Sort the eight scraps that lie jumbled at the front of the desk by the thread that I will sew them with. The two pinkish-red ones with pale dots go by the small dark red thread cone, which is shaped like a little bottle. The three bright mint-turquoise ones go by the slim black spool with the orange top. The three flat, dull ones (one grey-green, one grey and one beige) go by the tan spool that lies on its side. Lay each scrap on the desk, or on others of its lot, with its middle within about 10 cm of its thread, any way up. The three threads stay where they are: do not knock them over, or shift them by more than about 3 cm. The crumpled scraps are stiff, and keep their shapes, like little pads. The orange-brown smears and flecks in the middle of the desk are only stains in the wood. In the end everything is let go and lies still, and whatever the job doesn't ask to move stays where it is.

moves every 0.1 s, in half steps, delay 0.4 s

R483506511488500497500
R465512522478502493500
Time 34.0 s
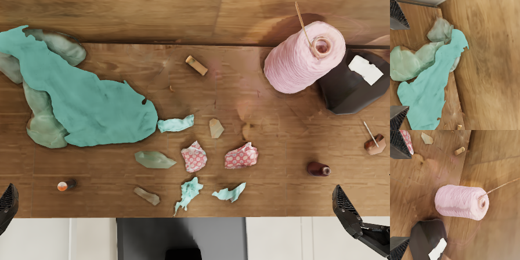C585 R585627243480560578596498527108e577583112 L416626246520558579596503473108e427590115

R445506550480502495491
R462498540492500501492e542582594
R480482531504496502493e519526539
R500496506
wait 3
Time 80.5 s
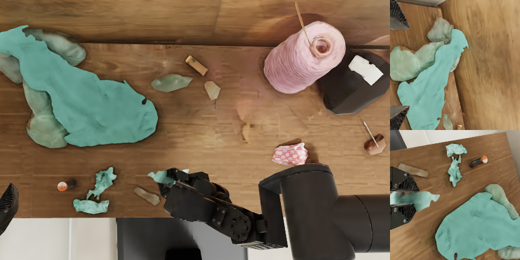C585 R483655237439575523542506591018e602582221 L416626246520558579596503473108e427590115

R377542514499508508490
R395554513501508508490
R444564502
R480562495e476530471
R500542498498500498517e495520478
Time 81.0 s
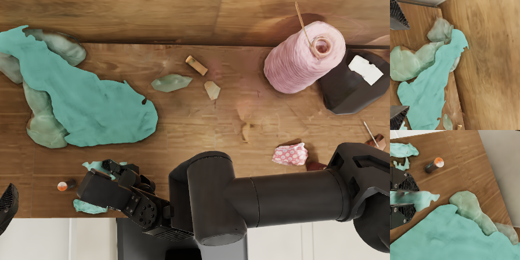C585 R448659243434570528548510587018e575599227 L416626246520558579596503473108e427590115

R500518494498500498517
R498502500500500500514
R500502500500500500506
hold
hold
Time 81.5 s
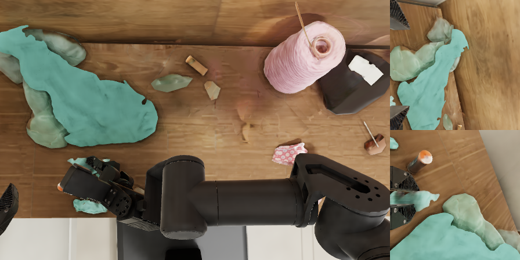C585 R441670244434570528549511587028e564605223 L416626246520558579596503473108e427590115

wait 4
R500474500
R500448500
R508436494498500494500
R521442487495498484500
R548458471488496467500
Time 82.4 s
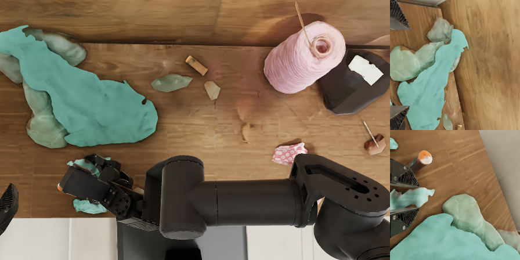C585 R441670243435570528549511586034e564604224 L416626246520558579596503473108e427590115

R569470457481496453500e459484521
R577484451479496449506e451484517
R581500449479498447506
R589524448478498445505
R593542444478496445500e466460532
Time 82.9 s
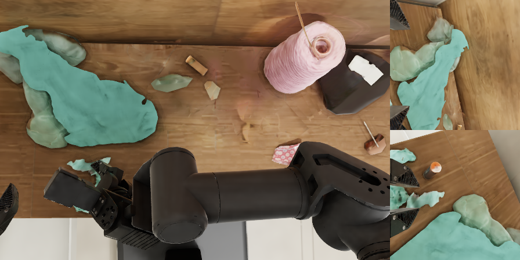C585 R453660236455587520550507586034e561600229 L416626246520558579596503473108e427590115

R570550461488496463500e484466527
R547550483497496480500
R523530490499498492500
R510512495e500494504
Re500492506
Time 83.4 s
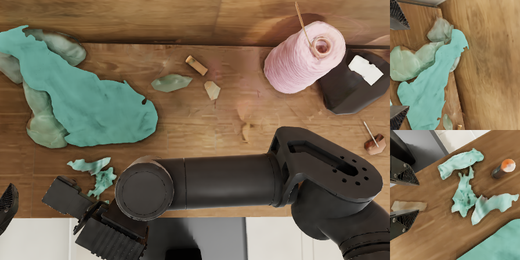C585 R474666223496600501551501586040e552595233 L416626246520558579596503473108e427590115

hold
hold
hold
R506508504
R510518507
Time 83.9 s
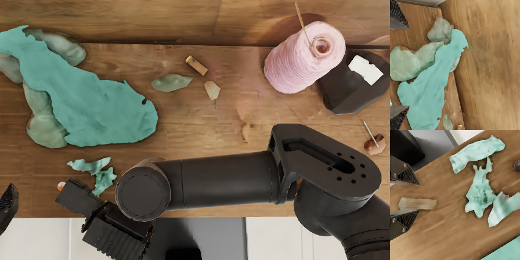C585 R477670221500600500550500586040e552593235 L416626246520558579596503473108e427590115

R510526505e501482514
R506528502e495478516
R507518510
R502512502
R500508500498502498486
R498504498498502498486e493486508
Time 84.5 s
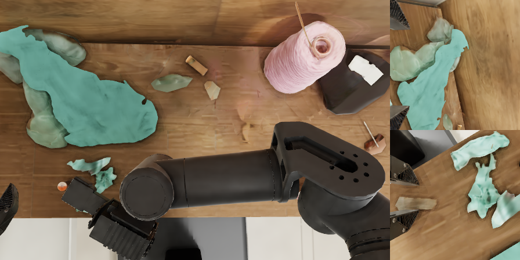C585 R478674222499600500550500587040e552592236 L416626246520558579596503473108e427590115

R498502498498500500480e495486508
R500498502500498500487
R500500500500500500492
hold
hold
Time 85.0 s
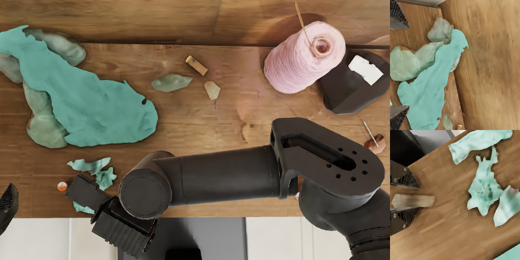C585 R478676223500600500551500586025e551590237 L416626246520558579596503473108e427590115

hold
R500498498500500500481
hold
R500482500500500500482
R500466500500500500482
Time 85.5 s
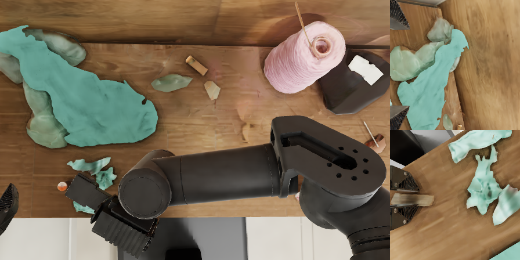C585 R478676223500600500551500586021e551589238 L416626246520558579596503473108e427590115

R498444504502500502482
R498430506e504448532
R496454506e500454526
R501484512
hold
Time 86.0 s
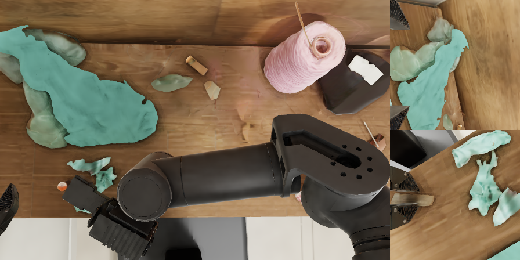C585 R479670222500600499551500586019e552587239 L416626246520558579596503473108e427590115

hold
hold
R507498518500486500490
R514496535500474500490
R532494588502462498490
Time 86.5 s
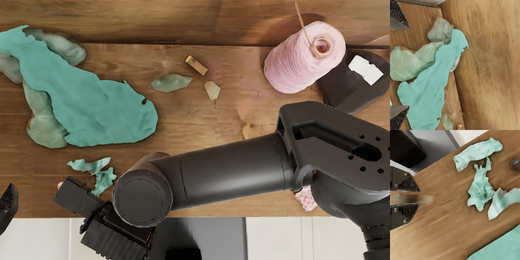C585 R478664223500600500551500586019e552581242 L416626246520558579596503473108e427590115

R544494619502450500490
R551492643504448500490
R553494637502450500490
R555496635500450500490e536386534
R568494660502438498490e543344539
R586494693506424496490e548340533
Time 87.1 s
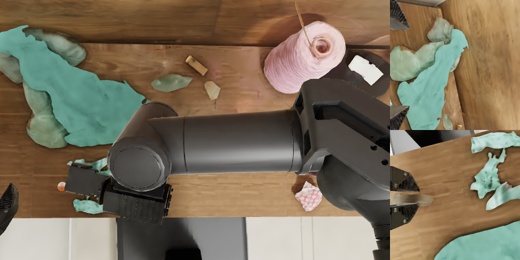C585 R487664243500600500513500599019e553573246 L416626246520558579596503473108e427590115

R605496706503414492490e551364521
R616504691501410488490e549404511
R625514672501414482490e540448503
R609532613503444482490e524494498
R568548554503480488490
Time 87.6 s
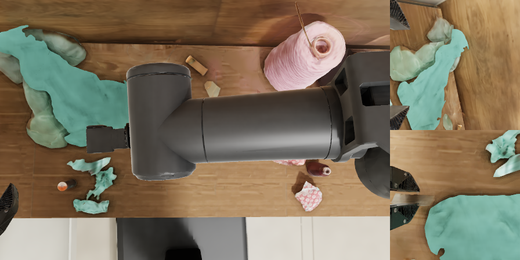C585 R490666263494600500490499600019e557562249 L416626246520558579596503473108e427590115

R516534507500496496516
R502516498498500498516
R500502504500500500513e506516498
R502502504502500500506e510514497
hold
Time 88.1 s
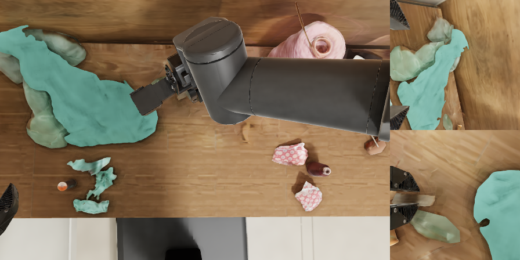C585 R506673288500600500450500587020e563556250 L416626246520558579596503473108e427590115

hold
hold
hold
hold
hold
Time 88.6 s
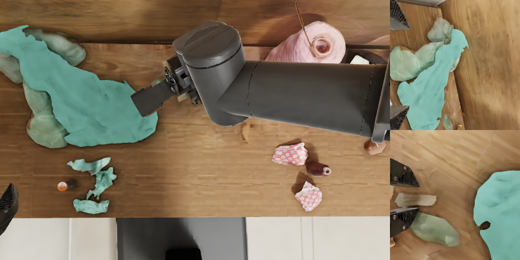C585 R506674289500600500450500586034e563558250 L416626246520558579596503473108e427590115

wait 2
R502480494498500502500
R505462490
R524454462495502512522
R542458429489500521522
R560454408486500525538e643484455
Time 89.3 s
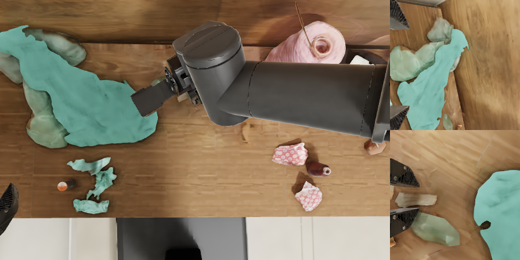C585 R506673288500600499450501586034e568557249 L416626246520558579596503473108e427590115

R562446400484500527528e650488436
R552432408486502525519
R545418423489502519508
R527426454495500510500
R515442477
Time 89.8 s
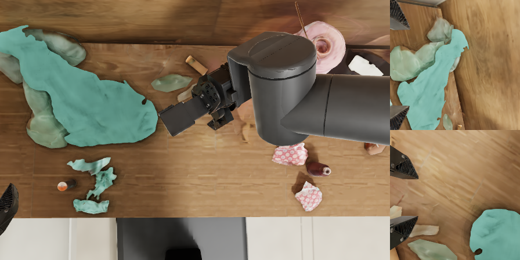C585 R515663273486599491450500586065e586551244 L416626246520558579596503473108e427590115

R503468492
R500488500e509504491
Re506508494
hold
hold
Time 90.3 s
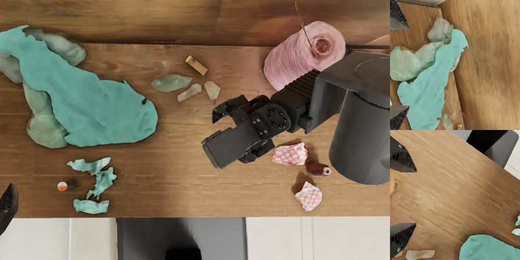C585 R523646259475596485450500586079e607545231 L416626246520558579596503473108e427590115

hold
hold
hold
hold
hold
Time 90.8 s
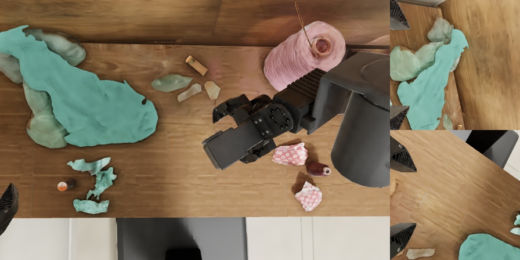C585 R523646259475596485450500587079e608546230 L416626246520558579596503473108e427590115

hold
hold
hold
hold
hold
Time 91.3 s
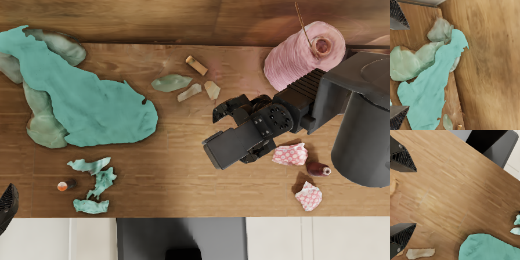C585 R523646259475596485450500587079e608546230 L416626246520558579596503473108e427590115

hold
hold
hold
hold
hold
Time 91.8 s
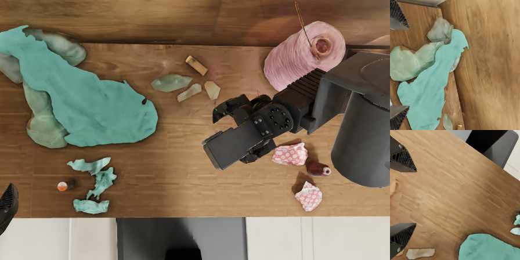C585 R523646259475596485450500587079e608546230 L416626246520558579596503473108e427590115

done
